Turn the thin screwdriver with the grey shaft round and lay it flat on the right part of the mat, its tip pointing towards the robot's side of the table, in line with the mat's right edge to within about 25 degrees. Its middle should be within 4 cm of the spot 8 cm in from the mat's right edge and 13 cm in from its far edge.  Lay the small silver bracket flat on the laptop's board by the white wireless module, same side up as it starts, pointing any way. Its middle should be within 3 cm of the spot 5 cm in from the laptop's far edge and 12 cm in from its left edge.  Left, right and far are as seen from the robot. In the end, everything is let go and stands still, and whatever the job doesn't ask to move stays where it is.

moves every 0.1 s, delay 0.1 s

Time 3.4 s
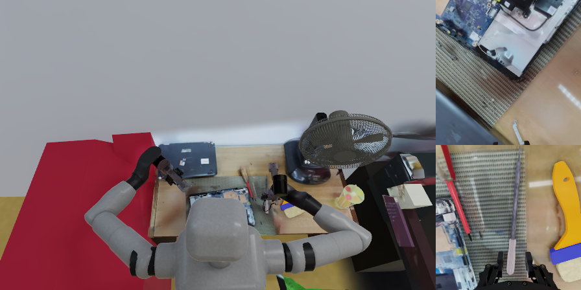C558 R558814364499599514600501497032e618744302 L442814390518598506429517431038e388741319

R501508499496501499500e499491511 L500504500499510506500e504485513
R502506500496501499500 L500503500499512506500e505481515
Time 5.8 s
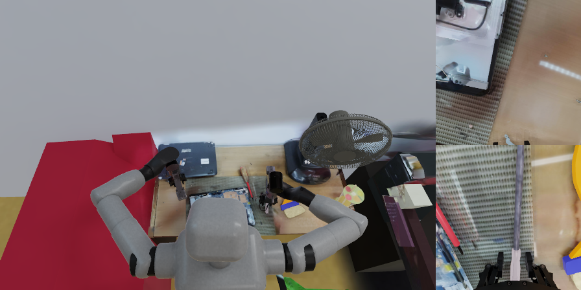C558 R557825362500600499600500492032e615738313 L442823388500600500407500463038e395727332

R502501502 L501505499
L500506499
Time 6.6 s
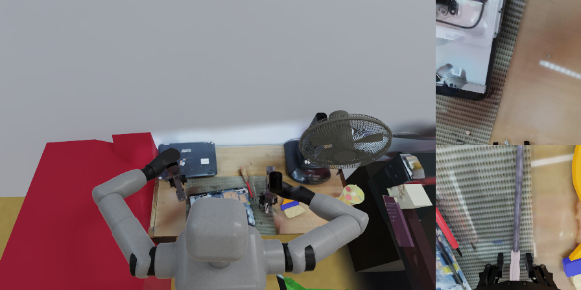C558 R557826363500600500600500492032e615736315 L442826388500600500407500464038e397725333

L500503499
L500503499
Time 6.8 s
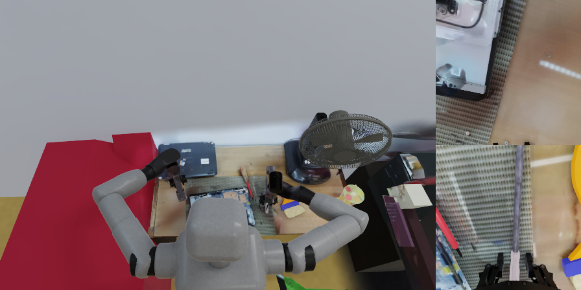C558 R557826363500600500600500492032e615736315 L442827388500600500407500464038e397726333

L500500500
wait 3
R500501500500500500491 L500501500500500500492
R499503500500500500491 L500502500500500500492
R500505500500500500487 L500504500500500500487
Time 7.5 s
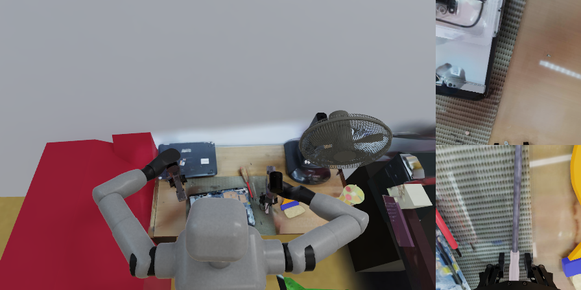C558 R557826363500600500600500492024e615736314 L442827388500600500407500464032e397726333

R500504499500500500491 L501504499500501500491
R500503499500500500486 L501504498500501500488
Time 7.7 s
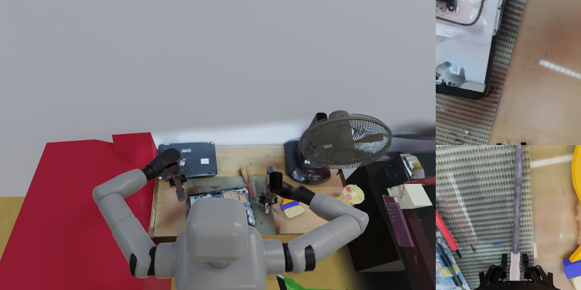C558 R557826363500600500600500492016e615736314 L442827389500600500407500464024e397726333

R500502499500500500490 L501504498500501500492
R500502499499500500487 L501504497500500500490
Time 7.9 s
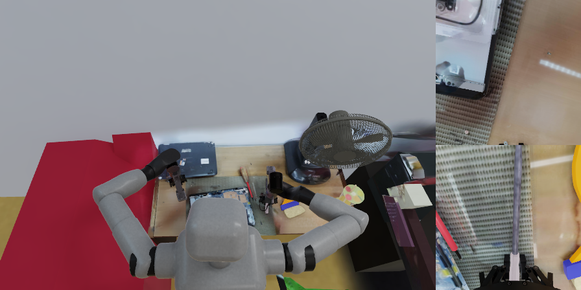C558 R557827363500600500600500492014e615736314 L442827389500600501407500464017e397726333

R501502499499500500487e500495504 L501504497499500500493e503496503
R501492499502500500487e503490500 L501504497499500500492e503495503
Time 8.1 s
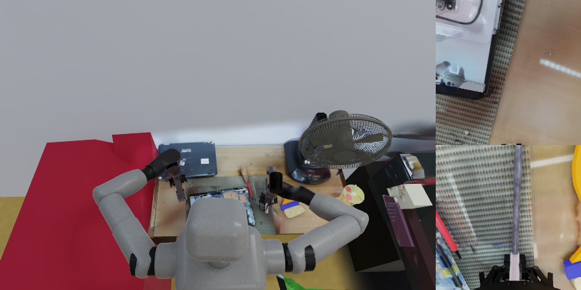C558 R557827363500600500600500492014e616735315 L442827389500600501407500464012e397725333

R501482499505500499490 L501504497499501500494
R499472504509494499490 L503498488500501500495
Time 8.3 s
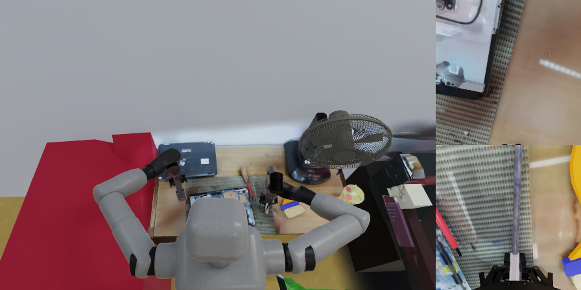C558 R557825362500600502600500491014e616733314 L442827389500600500407500464012e397725334

R497471508510490500490 L504494480
R497478507508491501490 L502493481
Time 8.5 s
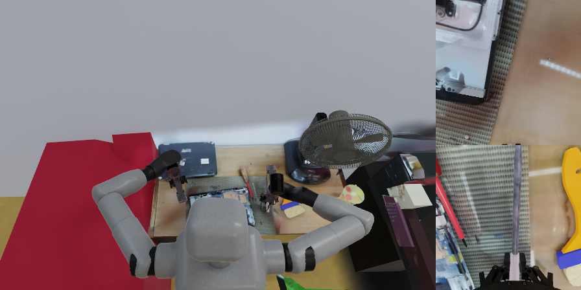C558 R557818364500599510600500499014e618731312 L443827385500600500407500464012e396724332

R499491504504496500490 L501490490500499500490
R500500502 L502488493
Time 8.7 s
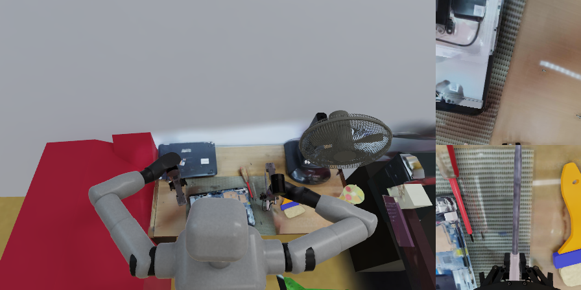C558 R557816364500599513600500502014e619730311 L443825383500600500407500464012e394723331

R500503502 L503488496500498500490
R499504501 L503490497
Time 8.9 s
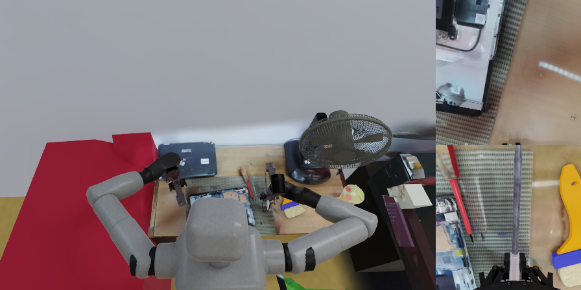C558 R557816365500599514600500502014e619730311 L443823381499600500407499463012e393722331

R499505500 L503493498e500489501
R499505500 L502495498e501489502
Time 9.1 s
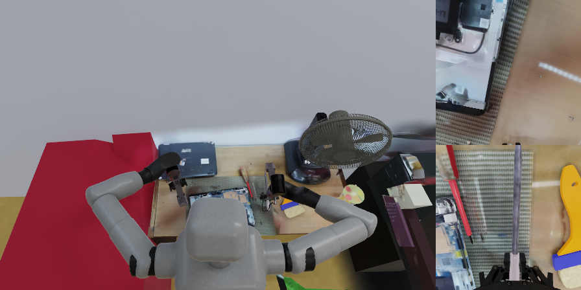C558 R557817365500599514600500502014e619730311 L444821380500600500408500462012e393720331

R500505500 L501495499500499500490
R500505500e499496503 L502495498
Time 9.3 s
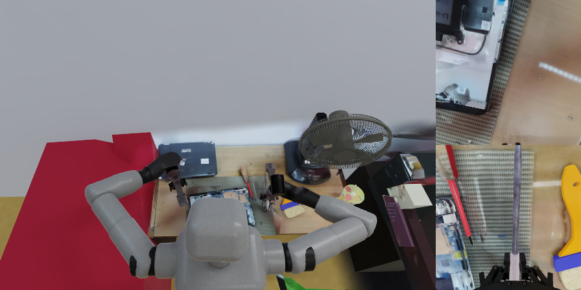C558 R557817365500599514600500502014e619730311 L444820380500600500408500461012e393719331

R499505501e499496504 L501496498
R499502504500492500490 L501499499
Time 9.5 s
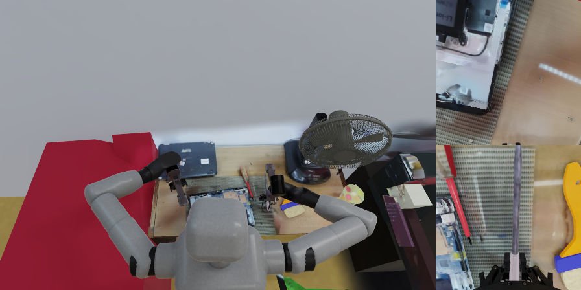C558 R557819365500599513600500502014e619729312 L444820380500600500408500461012e393718331

R498502504500484500490 L501502499
R500501502500490500490 L500502500e502495502
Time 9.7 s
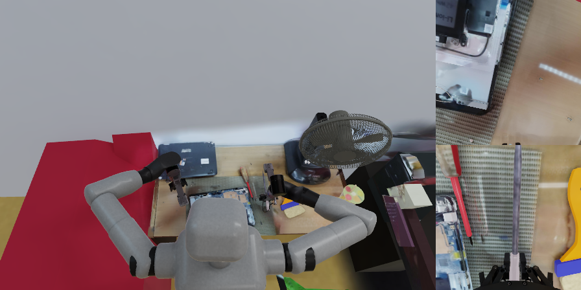C558 R556819365498599513599500514014e618729312 L444820380500600500408500461011e393718331

R501502501 L500503500e502495502
R501503501 L499503501
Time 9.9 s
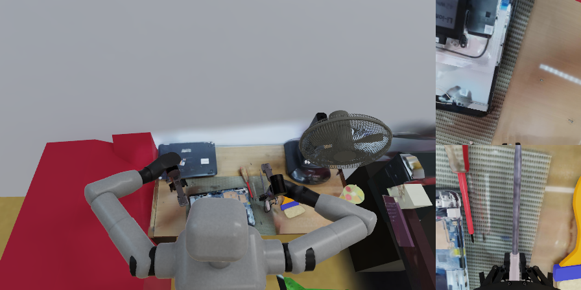C558 R556819366497599513599501516014e618729312 L444821380500600500408500461011e393717331

R501505501 L500504500
R500500500 L500500500
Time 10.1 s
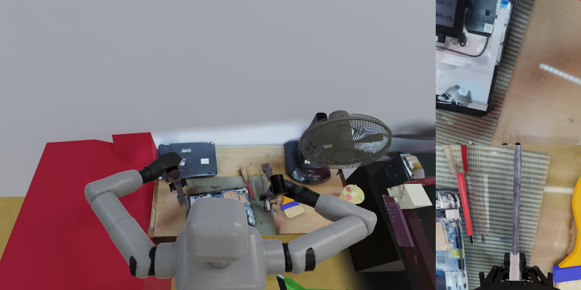C558 R556819366498599513599500516014e618729312 L444821380500600500408500461011e394717331

R500500500 L500500500
hold
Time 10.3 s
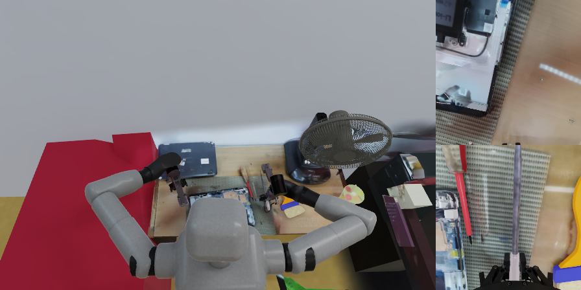C558 R556820366498599513599500516014e618729312 L444821380500600500408500461011e394717331

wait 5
R499491501500492500490 L508490497
R499483502500484500490 L515479495
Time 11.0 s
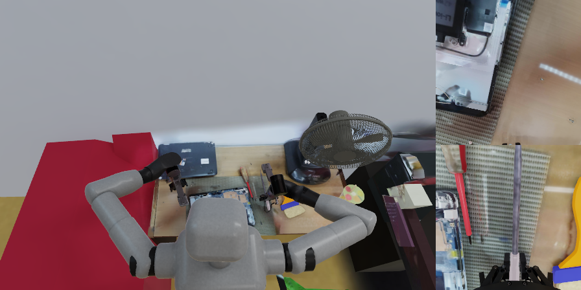C558 R556819365497599512598500521014e619729312 L445820379499600499408499461011e394717331

R499485505501483500490 L526479493
R499492505500485500490 L532486491
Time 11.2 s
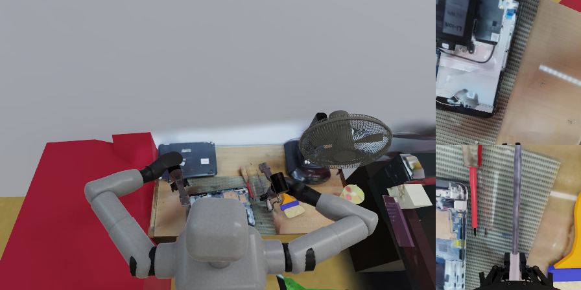C558 R556816366496599512594500534014e619728312 L449816378499600500408499460011e395715332

R499496503500490500490 L525493492
R499496505501491500490 L525494492e513490510
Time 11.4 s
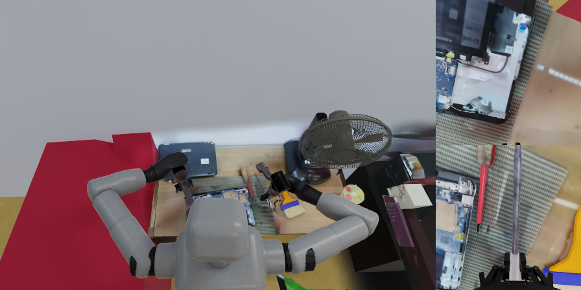C558 R556815367495599511591500541014e619727312 L455814375500600500408500461011e397714334

R498496504500488500490 L530494490e517488513
R498496505500488500490 L532494489
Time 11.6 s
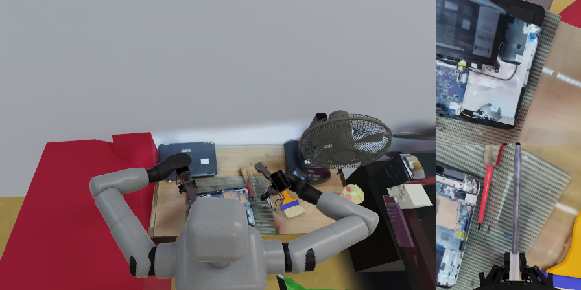C558 R556815367494599511587500550014e619727312 L461813373500600500408500460011e399713336

R497496506500489500490 L532497489
R497496505500488500490 L534498488
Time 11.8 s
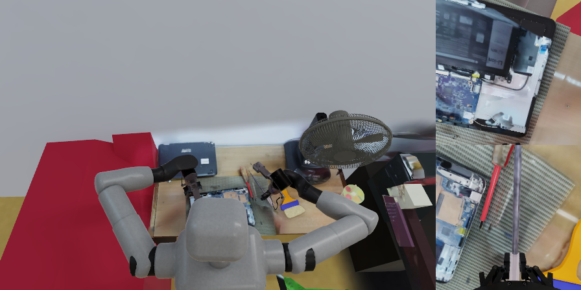C558 R556814368493599510583500555014e618728313 L465813372500600500408500460011e402712338

R497496505501488500490e498490506 L533498487
R497497505500488501490e498487507 L533500487e524494513
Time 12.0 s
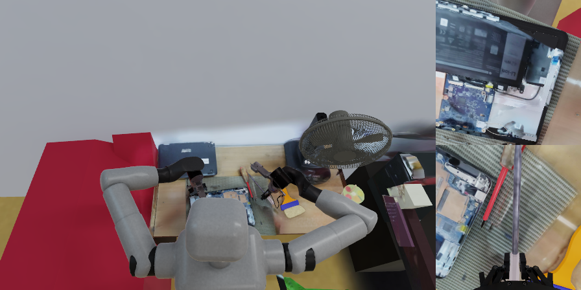C558 R555813369492599510578500563014e618727313 L472812369500600500408500460011e406712340

R498496507500486500490 L534503487e527494514
R499497506501489500490 L525502491
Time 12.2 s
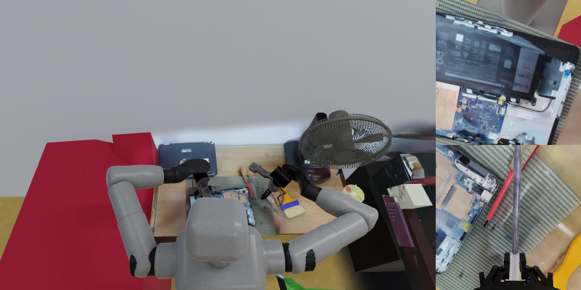C558 R555813370491599509569500572014e618724315 L481813365500600500408500461011e412711343

R497497504501488500490 L522506492
R497497505500484500490 L524510492
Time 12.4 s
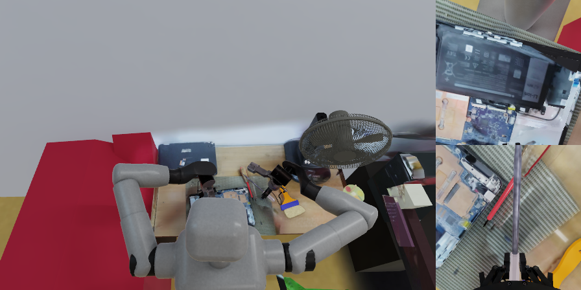C558 R555812371490599508563500578014e617723316 L485814364499600500408499461011e417712345

R496497507500482501490e494479512 L518512493
R497497508501482501490e494478512 L510512496e513500505
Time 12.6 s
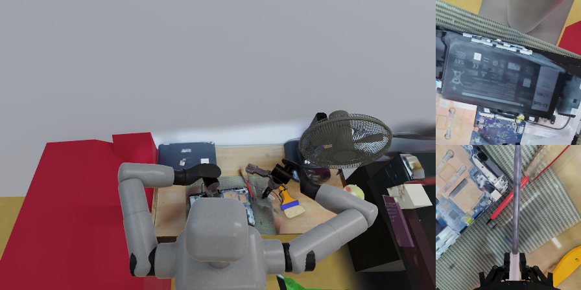C558 R553812372488599506551501586014e616720318 L489816362500600500408500461011e420713346

R499496509501482500490 L504512499e510499503
R498497509501482500490 L500512501
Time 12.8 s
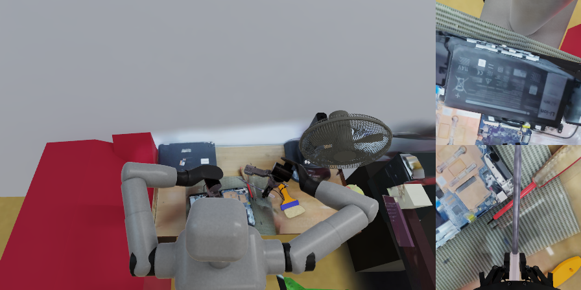C558 R553812373487599505539501592014e615716320 L490819362500600500408500461011e422714347

R497498509501482500490 L499510501
R497499507501482501490 L499508499
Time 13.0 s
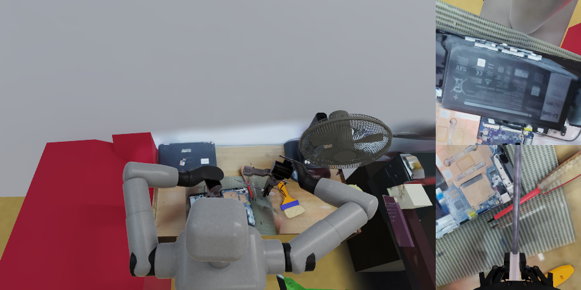C558 R552811375486599504526500597014e614714322 L490821362500600500408500461011e423714347

R497499508501482501490 L500503500500500500514
R498500507500482501490
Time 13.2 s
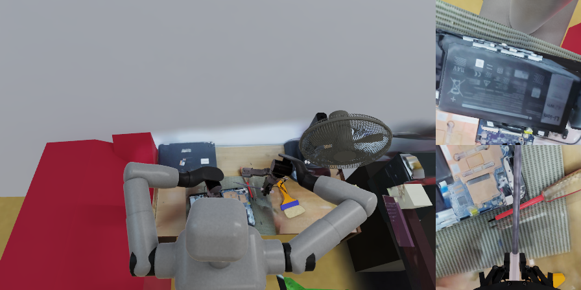C558 R552811376484599502513500599014e613713324 L490822362500600500408500461013e423715347

R497500508500482501490 L500499500500500500508
R498501507500482500490 L499498500
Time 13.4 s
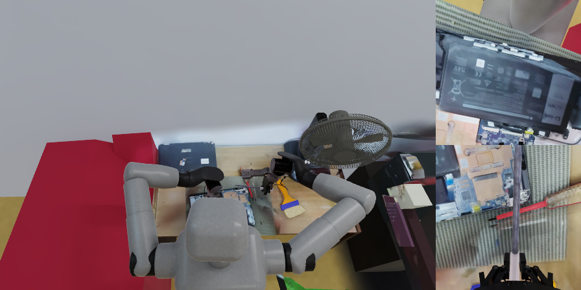C558 R551811377483599501502500600014e612712325 L490822362500600500408500461022e423715347

R498502507500482500490 L499488499
R498503507500482501490 L499478499
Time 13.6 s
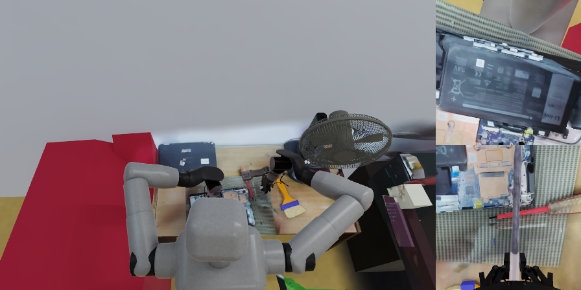C558 R550812379483599498485500599014e610711328 L490820361499600499408499461022e423714347

R498503506500484501490 L494470501
R498503505500486500490 L487467501e485472492
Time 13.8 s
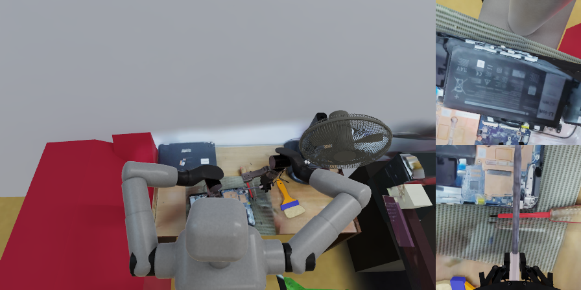C558 R550812380483598496476500597014e608711329 L489816361500600499408499461022e421711346

R498503504500488500490 L486471500e486473491
R499503503500488500490 L481475501
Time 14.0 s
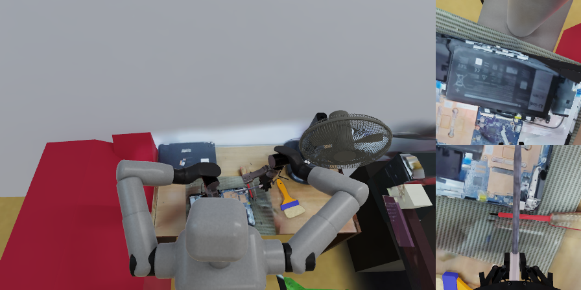C558 R550813381483598495466499594014e607710331 L487810361500600499408500461022e418707345

R499504503500486500490 L475476498
R499504502499489500490 L478480498
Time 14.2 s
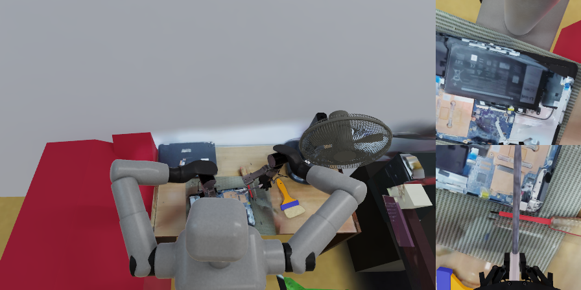C558 R549813382484598493455499589014e605710333 L481804361500600499408500461022e413702342

R499505502499487500490 L489490499
R499506503500483500490 L497497499e502488498
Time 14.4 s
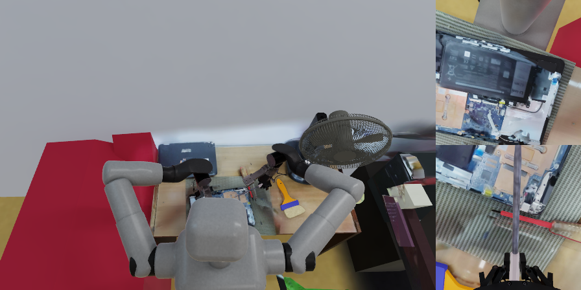C558 R549814383484598491449499586014e604711334 L479802361500600500408500461022e411700341

R498507503500482499490 Le505488500
R498508503500482499490
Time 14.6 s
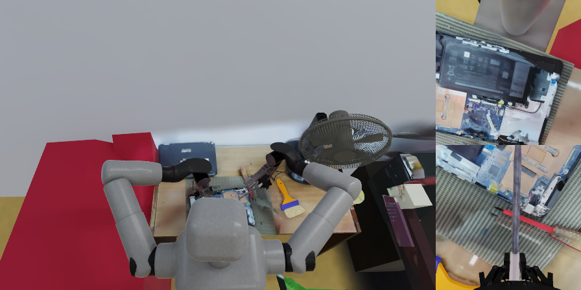C558 R549815383485598489438499579014e602711336 L479801361500600499408500461022e411698340

R499508503501482499490
R500508502501482499490
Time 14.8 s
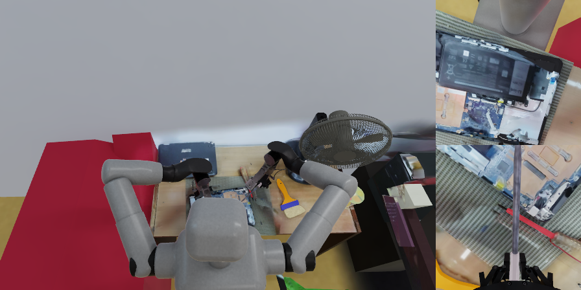C558 R549817384488599488426499567014e599712338 L479801361500600500408500461022e412697340

R499508501501482499490
R498508501502482498490 Le504493500
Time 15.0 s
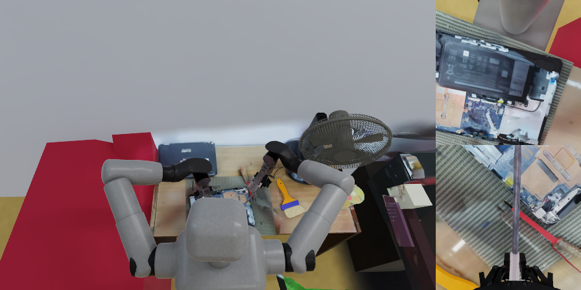C558 R549818385490599488419499559014e598712339 L479801361500600500408500461022e412697340

R498508500503482498490 Le505492500
R498508500503482499490
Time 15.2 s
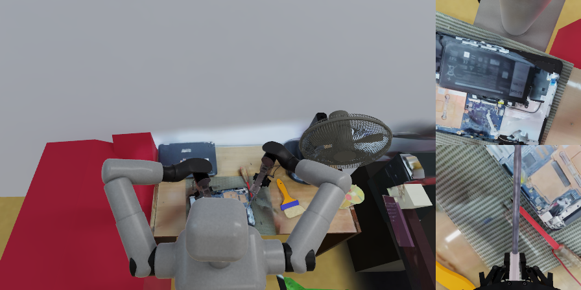C558 R549820386494599489410500545014e595712341 L479801361500600499408500461022e412696340

R499507499503481499490
R499507498503481499490
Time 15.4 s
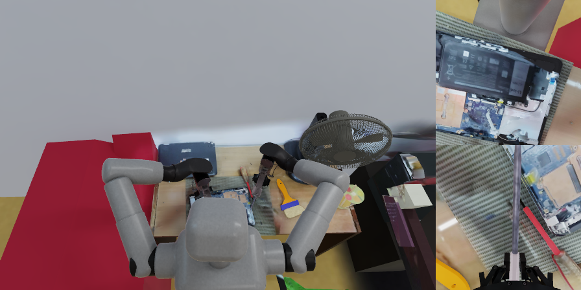C558 R549821386496599491406499535014e595712341 L479801361500600500408500461022e413695340

R499506498504482499490
R499505498504482499490
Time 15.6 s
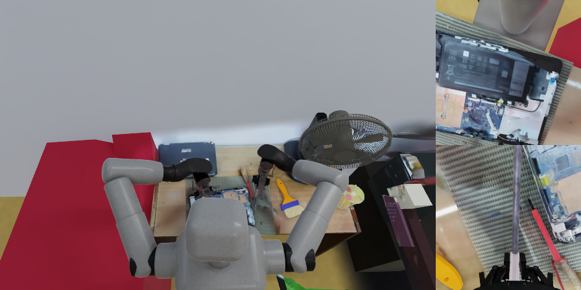C558 R549822386498600494402500522014e594712342 L479801361500600500408500461022e413695340

R498503497504482500490
R498502498505482500490e508504495
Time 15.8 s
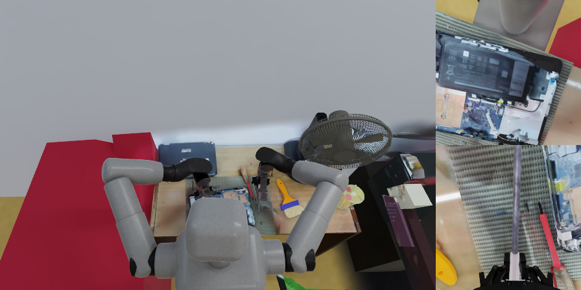C558 R549823386500600498400500505014e595712341 L479801361500600500408500461022e413695340

R500504497503490500490e507506496 Le503495500
R498507496 Le503495500
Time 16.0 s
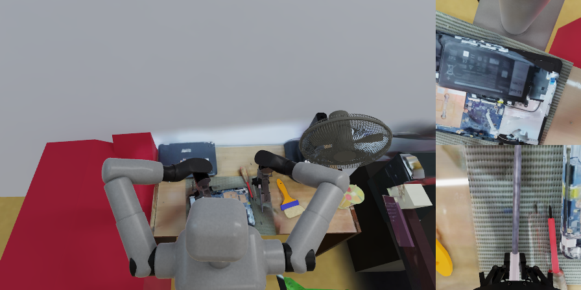C558 R549824386500600501400500496014e595713341 L479801360500600499408500461022e413694340

R499507498
R499506500
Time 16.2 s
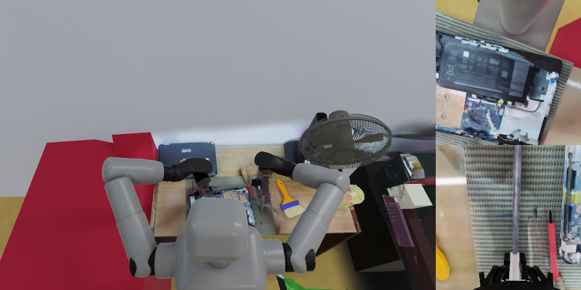C558 R549825386500600501400500496014e596714341 L479801361500600500408500461022e414694340

R499506500
R500506499
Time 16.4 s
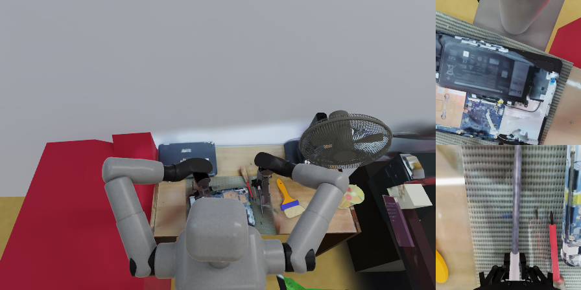C558 R549826386500600501400500496014e595715341 L479801361500600500408500461022e414694340

R500504499
R500503499
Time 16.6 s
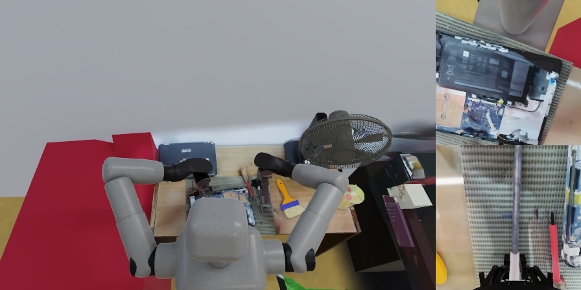C558 R549827386500600501400500496014e595715341 L479801361500600500408500461022e414694340

R500503498
R500503498
R500503498
R500503498
R500502498
R500502498
R500502498499500500514
R500502498499500500505
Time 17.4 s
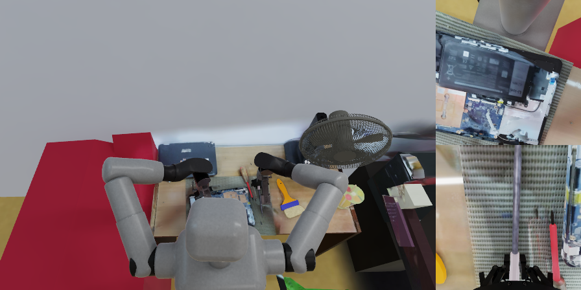C558 R548827386500600501400500496014e595715341 L479801361500600500408500461022e414694340

R501501498500499500511
R503500498500500500507
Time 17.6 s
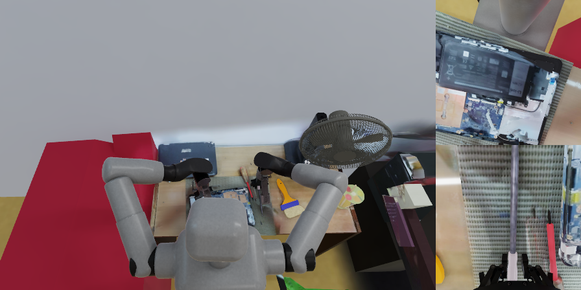C558 R548826386499600501400499495021e595715341 L479801361500600500408500461022e414694340

R503490498499500500508
R503481498
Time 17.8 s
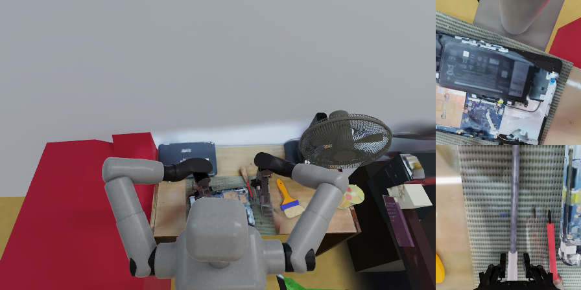C558 R548826386499600501400499495026e595714341 L479801361500600500408500461022e414694340

R500468500
R500460501
